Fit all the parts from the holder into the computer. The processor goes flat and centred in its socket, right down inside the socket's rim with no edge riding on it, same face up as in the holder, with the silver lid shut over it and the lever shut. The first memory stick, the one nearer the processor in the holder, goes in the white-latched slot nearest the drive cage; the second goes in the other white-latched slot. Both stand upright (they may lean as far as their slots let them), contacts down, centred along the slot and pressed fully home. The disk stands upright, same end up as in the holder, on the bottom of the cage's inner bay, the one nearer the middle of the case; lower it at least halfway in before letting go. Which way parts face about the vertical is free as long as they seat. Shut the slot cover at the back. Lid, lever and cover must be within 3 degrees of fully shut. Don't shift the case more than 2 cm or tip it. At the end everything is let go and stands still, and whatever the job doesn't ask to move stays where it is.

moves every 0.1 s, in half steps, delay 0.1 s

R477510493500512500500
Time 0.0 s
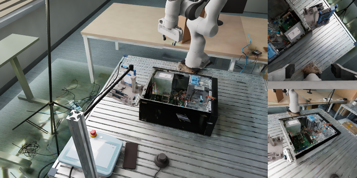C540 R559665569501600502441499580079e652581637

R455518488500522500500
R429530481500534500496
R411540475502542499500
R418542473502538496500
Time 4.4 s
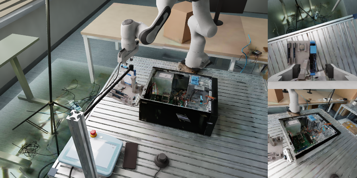C540 R491694549500600501554499584054e585588596

R503496501
R504498502
R504498502
R504498502
R504498502
R504498502
R504498502
R504498502
R504498502
R504498502
R504498502
R504498502
R504498502
R500520500
R497542499
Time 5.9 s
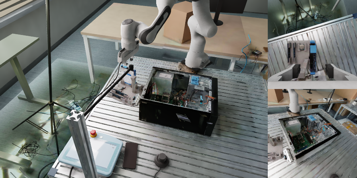C540 R491693549501600501554499584054e585588596

R494542499
R488554496497498502500
R483558492
R480558491
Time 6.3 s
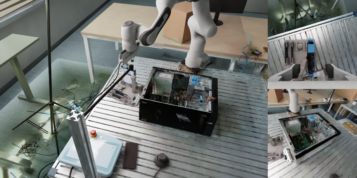C540 R493698550502600501555498584054e584588596

R481554493
R481548493
R482542494
R482538494
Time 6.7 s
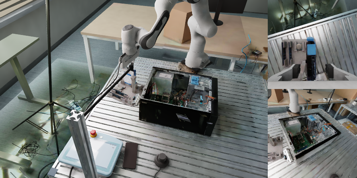C540 R492703550502600501555498584054e582590595

R482532494498496504500
R485532495498496504500
R488532496498496504500
R489532497498496504500
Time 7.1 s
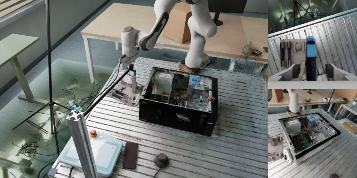C540 R492706550502600501555498584054e581591594

R488528496498496504500
R488524496498496504500
R485520495498496504500
R485518495498496504500
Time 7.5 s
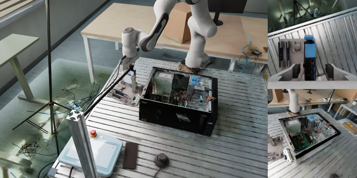C540 R493707550502600501555498584054e581591594

R484518493498496504500
R484518493498496504500
R487516494
R491512496
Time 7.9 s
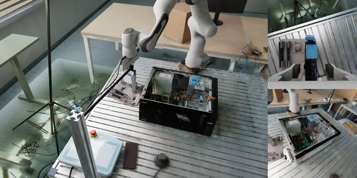C540 R492709550501600501554499584054e580592594

R491506496
R493500497
R493496497
R496496498
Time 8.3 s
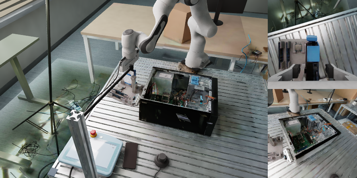C540 R491710549500600500553500585054e579593593

hold
hold
hold
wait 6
R501498502500500500460
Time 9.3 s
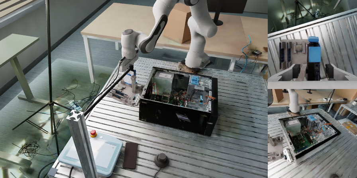C540 R491710549500600500553500585054e579593593

R501498502500500500460
R501498502500500500460
R501498502500500500478
R501498502500500500478
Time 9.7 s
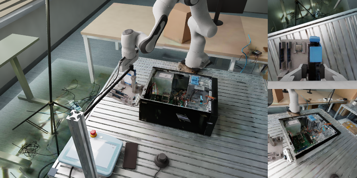C540 R491710549500600500553500585023e579593593

R501498502500500500478
R501470502
R501444502
R500404500
R500368500
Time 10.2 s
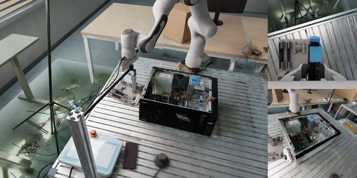C540 R491707549502600501554498584023e581592594

R502334499
R504316502
R507360503
R508362502
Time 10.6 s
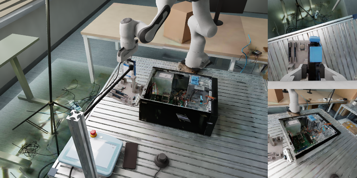C540 R490685549502600500553499585023e587586597

R510362501
R530362479
R551358457499496503490
R570394438500496504490
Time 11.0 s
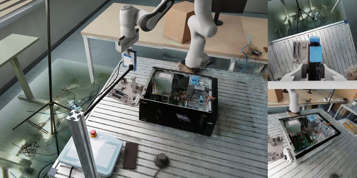C540 R493668548502600500552499585023e594582600

R581430429500496504490
R583462429
R566482452500502504490
R565488457500502504490
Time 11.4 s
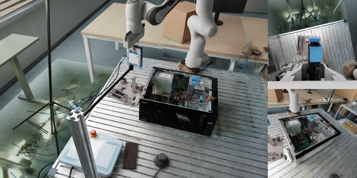C540 R504660536502600500548499588023e600580601

R568486458
R575484451500502507490
R565480457500502507490
R568480453500502507490
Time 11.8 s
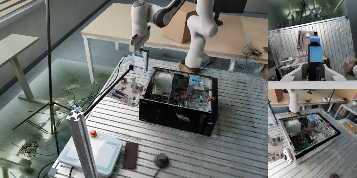C540 R513661528504600500545498589023e602579600

R569480452500504507490
R575482446498504508490
R565482457498504508490
R567482456498502508490
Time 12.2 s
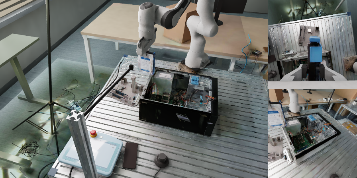C540 R522661520504600501543498590023e605579599

R568482453498502508490
R572482448498502508490
R561484458498504508490
R563484454498504508490
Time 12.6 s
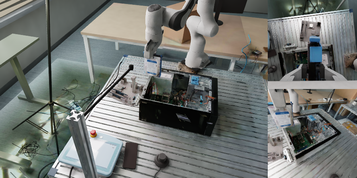C540 R531660512504600501540497591023e607578598

R565484453498504508490
R571484447496502509490
R560484456496502509490
R560484453496502509490
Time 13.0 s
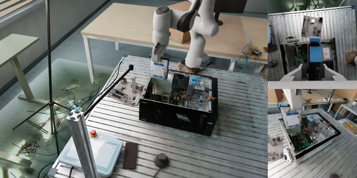C540 R541660504504600501538497592023e609578597

R561484450497504511490
R566484443497504511490
R554484450497504511490
R553484446497502511490
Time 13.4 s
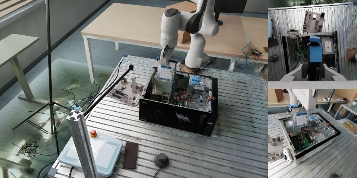C540 R551660497504600501536497593023e610578596

R553484441497502511490
R557486432497502511490
R545488439497502511490
R545490437499502510490
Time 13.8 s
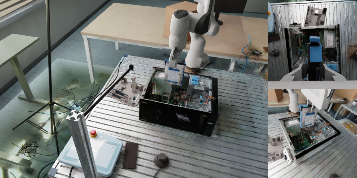C540 R561660490504600501534498594023e611579594

R546490434499502510490
R552490428499500510490
R542490439500502512490
R545490437500500512490
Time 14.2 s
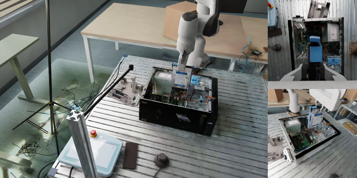C540 R570660481505600500532499595023e611580590

R547490435501500513490
R553488430501500513490
R543488440501502513490
R546490438502502511490
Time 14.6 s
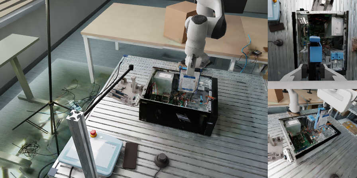C540 R580660473505600499529499596023e611582586

R548492437502502511490
R549492434500500512490
R542492439501502513490
R529506452501502513490
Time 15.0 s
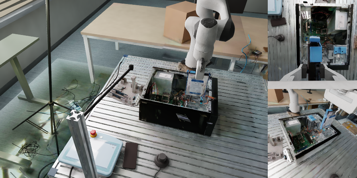C540 R588661466505600500527499596023e610584581

R516516464500504512490
R506522475500504512490
R501522478498506513490
R499516479497506514490
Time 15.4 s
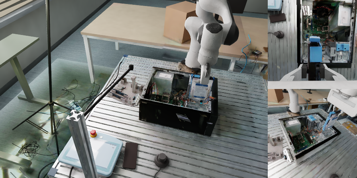C540 R591665463506600502526497596023e610586578

R499510479495506515490
R498508482495504515490
R499508487495504515490
R498508489494504513490
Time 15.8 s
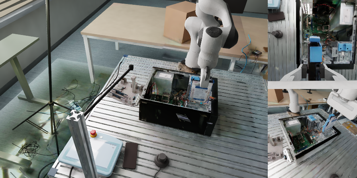C540 R592668462505600502526496596023e609587576

R496508490494506513490
R497504492494506513490
R497498492497506514490
R497494492497506514490
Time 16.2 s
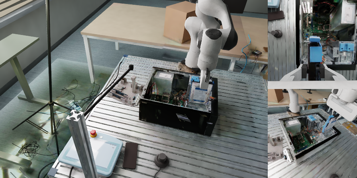C540 R592670462506600502526497596023e609587576

R496492490495504515490
R496492490495504515490
R496492490495504515490
R499492494496504512490
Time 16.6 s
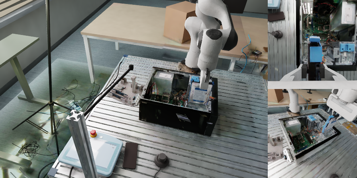C540 R591670461503600501527498596023e609587575

R501494497497504507490
R498494501
R496496505
R496496505
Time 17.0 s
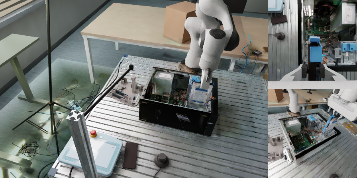C540 R592670460500600500528500596023e609587575

R497496507
R497496507
R497498507
R496498505
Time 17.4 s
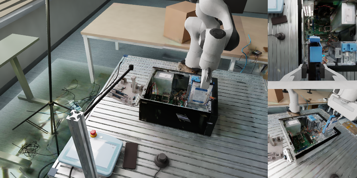C540 R592669461500600500528500596023e609587576

R498500504
hold
hold
hold
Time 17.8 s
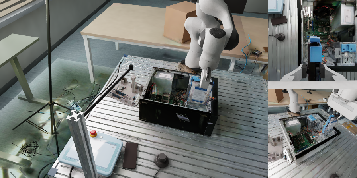C540 R591669461499600500529500596023e610587576

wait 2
R501506497
R502512496
R502514496
R501518494
R502520492
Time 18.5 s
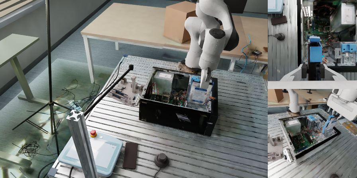C540 R591670461499600500529500596023e610587576

R500520488
R500524488
R499526487
R499526487
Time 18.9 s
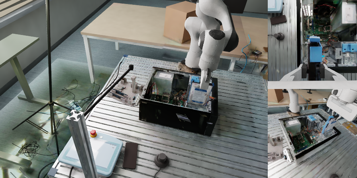C540 R592672461500600500529501596023e609587576

R499528487
R499530487
R499528487
R499528487
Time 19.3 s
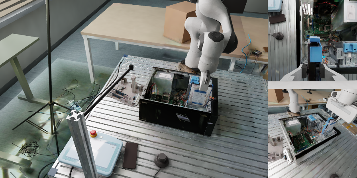C540 R591674461500600499529500596023e609588575

R498528489
R498526489
R500528488
R498530489
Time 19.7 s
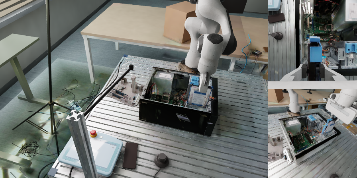C540 R591676461500600499529501596023e609588575

R498532489
R498532489
R498534489
R498526489
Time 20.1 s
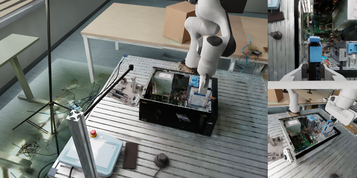C540 R591680461501600499528501596023e608589574

R498526489
R499526491
R499528491
R499532491
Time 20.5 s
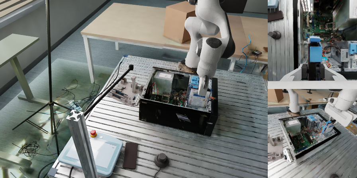C540 R591682461501600499528501596023e608589573

R498534489
R498534489
R500534488e505514478
R500532488e505514478
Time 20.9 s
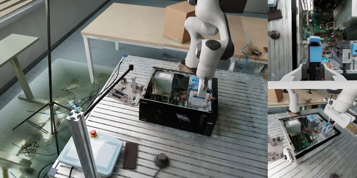C540 R591684461501600499528501596023e607590572

R501532490
R500532493
R499526491
R499526491
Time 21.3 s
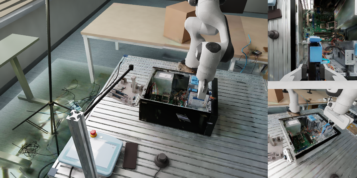C540 R592688461500600499528501596023e608591571

R499528491
R499530491
R499534491
R499534491
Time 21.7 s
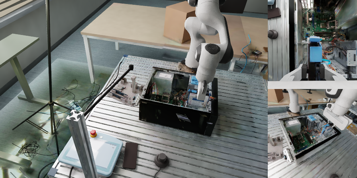C540 R591690461500600499528501596023e608591570

R499534491
R499534491
R502534492
R502534492
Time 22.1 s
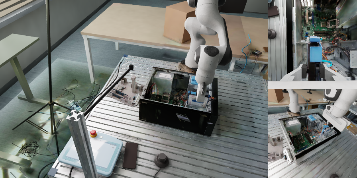C540 R591693461500600499528501596023e607592569

R501534490
R501528490
R501528490
R501528490
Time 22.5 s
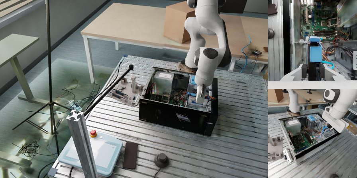C540 R591695462501600499529500596023e607593569

R501530490e508514479
R502534492e510516478
R502534492
R500536493
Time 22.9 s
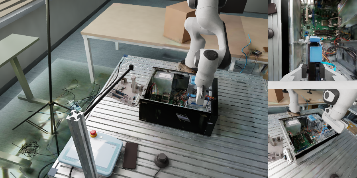C540 R592698461499600499528501596023e607594567

R500534493
R500534493
R500534493
R500534493
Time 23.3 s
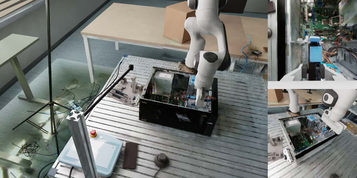C540 R592701461500600499528501596023e607594566

R500530493
R500524493
R500518493
R500514493
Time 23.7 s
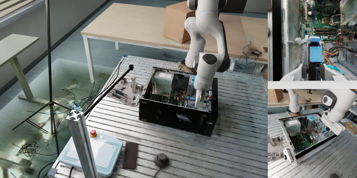C540 R592703461500600499528501596023e607595565

R500514493
R500512493
R499510491
R499506491
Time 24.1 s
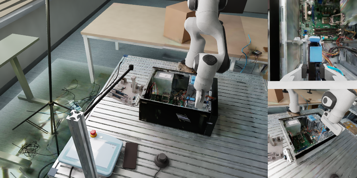C540 R592705462499600500528500596023e607596565

R499500491
R499498494
R501496497
hold
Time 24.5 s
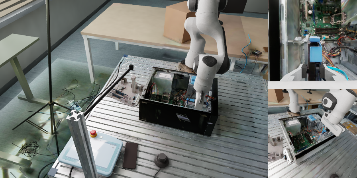C540 R591705460499600500529500596023e607597564

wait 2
R502498503
R502498503502500499515
R502498503502500499515
R502498503502500499514
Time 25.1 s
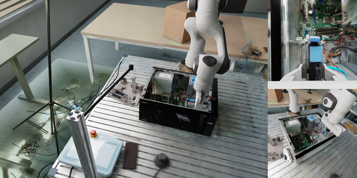C540 R591705460499600499529501596036e607597564

R503502505
R505506508
R505506508
R504506507
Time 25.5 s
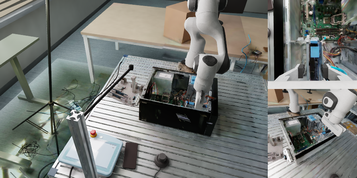C540 R591704460499600500529500596035e607596564

R503504505
R503470505500496500500
R502436503500492500500
R479408515501478497505
R456390527501464494505
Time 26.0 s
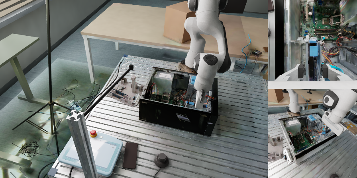C540 R591699461499600501526499596036e607595566

R431416541500462493505
R416448547499466491500
R411482550499470491500
R436502542500478493500
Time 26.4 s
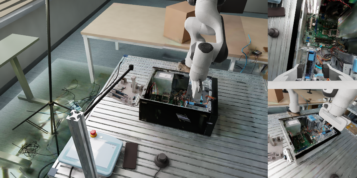C540 R581688465500600502511498599039e607590572

R441506541500478493500
R444502542500476493500
R434498546499474491500
R444494539497478492500
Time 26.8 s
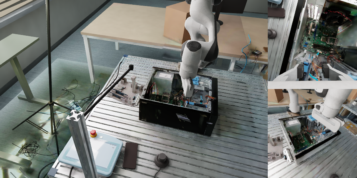C540 R569689472501600503500497600039e603590574

R439494542497478492500
R436494545499476494500
R427494550500474493500
R441494541499478494500
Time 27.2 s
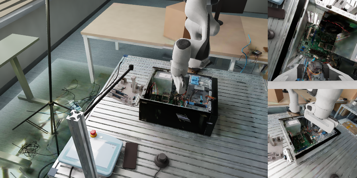C540 R560689477503600504491496600039e601589576

R438494543499478494505
R435494543499476494505
R426494548499474494500
R440494540499478494500
